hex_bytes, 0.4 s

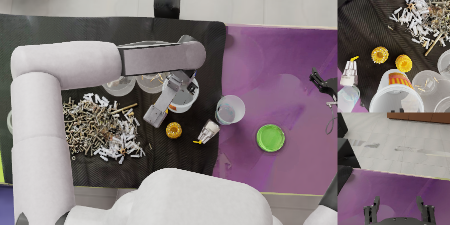R 431 1053 294, -8 56 83, 100 0 9, 70. L 35 1122 264, 0 100 0, -84 0 54, 9. Camera 1270, 0 99 17, 100 0 0

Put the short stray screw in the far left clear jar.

800800800800800800000A2C8046317FD7F44B7DE3
